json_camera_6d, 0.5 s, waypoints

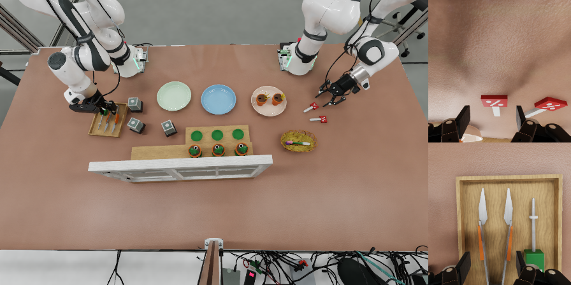R -571 -162 991, 1 41 91, -100 -8 5, 62. L 597 -231 1027, -60 55 57, 48 83 -29, 64. Camera 935, -2 -33 -94
{"right": {"position": [-0.571, -0.162, 0.991], "rotation": [-0.090, 0.911, -0.404, -0.996, -0.077, 0.047], "gripper": 0.062}, "left": {"position": [0.597, -0.231, 1.027], "rotation": [0.639, -0.096, 0.764, 0.476, 0.828, -0.294], "gripper": 0.064}}

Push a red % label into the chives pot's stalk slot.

{"right": {"position": [-0.571, -0.162, 0.991], "rotation": [-0.090, 0.911, -0.403, -0.996, -0.078, 0.047], "gripper": 0.062}, "left": {"position": [0.576, -0.213, 1.040], "rotation": [0.622, -0.097, 0.777, 0.500, 0.813, -0.299], "gripper": 0.064}}
